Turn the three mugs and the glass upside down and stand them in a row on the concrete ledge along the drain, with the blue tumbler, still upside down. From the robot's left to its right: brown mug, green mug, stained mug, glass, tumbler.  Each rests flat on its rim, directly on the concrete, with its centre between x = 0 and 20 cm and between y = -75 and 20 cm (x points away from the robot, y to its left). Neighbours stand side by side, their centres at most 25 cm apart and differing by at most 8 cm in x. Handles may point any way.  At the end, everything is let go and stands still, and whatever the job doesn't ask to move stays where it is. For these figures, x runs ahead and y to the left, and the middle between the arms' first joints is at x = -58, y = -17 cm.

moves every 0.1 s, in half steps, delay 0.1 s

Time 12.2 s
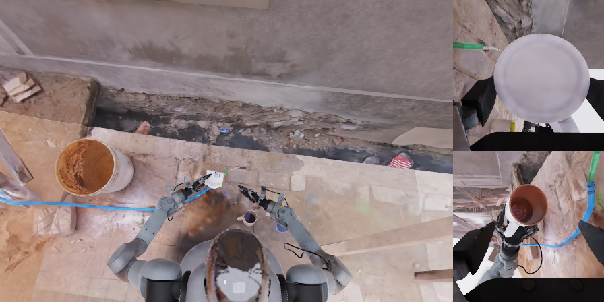C566 R513843347418518554517598494092e605782236 L475842366578519559519402506084e393777249

R536526479502480471500 L463504545505500522490
R533514494504486481500e540464529 L467496539504498514490
R531514494502486482500e539462533 L469492542506498513490
R537528477500480472500 L464502547505498522490
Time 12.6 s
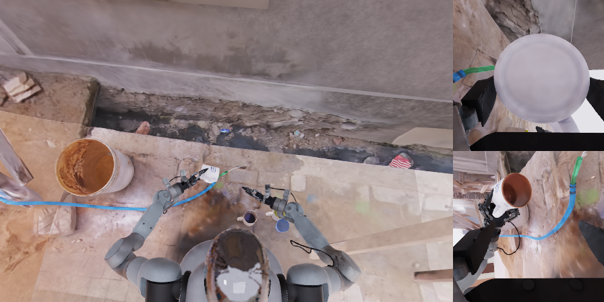C566 R519846344415529545532595498092e612776240 L469843373576527559531405504084e390774254

R554528481504478467500 L453498560506498528490e484474536
R550522484504478469500 L455496558507498527490e485474538
R548524484502478469500e537452536 L458498554507498525490
R548524482504476469500e535448540 L460502549505498526490
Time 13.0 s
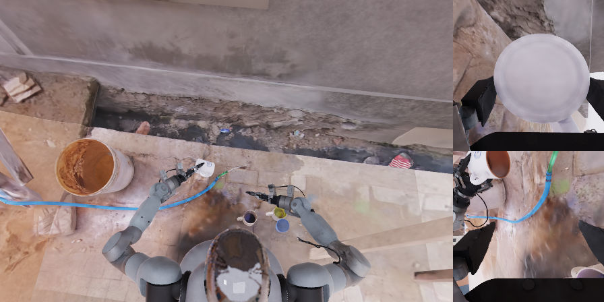C566 R528851340417546532551586507092e619768245 L461845384568539561549413501084e389771260

R550526482504476467500 L458498552505498526490
R550526480502478467500 L460496551505498526490
R548522482504478469500 L462496549505498526490
R548522484504478469500e520458532 L464498547507500525490
